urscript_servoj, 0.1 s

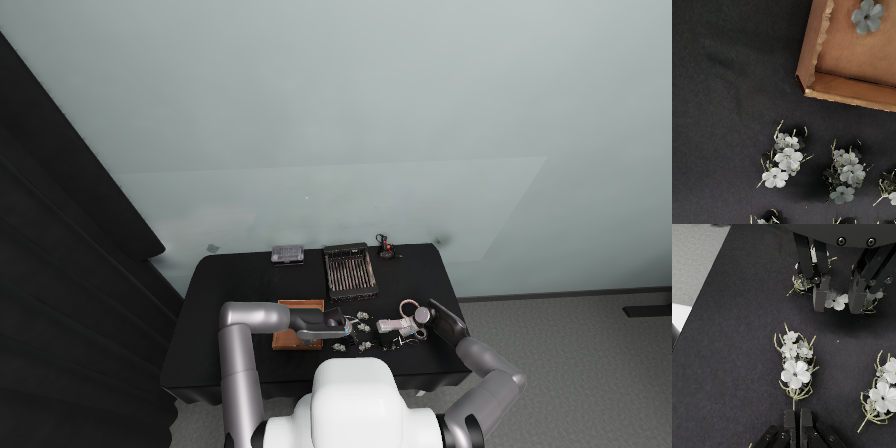R joints 46 51 -75 -77 26 -10 59, 354 -135 15, -13 73 -67, 98 17 0, 4. L joints -93 15 119 -95 93 -46 2, 367 -49 57, 6 -26 -97, 98 19 1, 19. Camera -63 29 1277, 65 -1 -76, -3 -100 -1
servoj([0.8005, 0.8825, -1.3045, -1.3526, 0.4532, -0.1727, 1.0351]) # right
rq_move(242) # right
servoj([-1.6151, 0.2683, 2.0840, -1.6600, 1.6205, -0.8100, 0.0331]) # left
rq_move(185) # left

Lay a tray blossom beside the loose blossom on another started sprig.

rq_move(255) # right
servoj([-1.5873, 0.2215, 2.0702, -1.6457, 1.5935, -0.8199, -0.0011]) # left
rq_move(210) # left
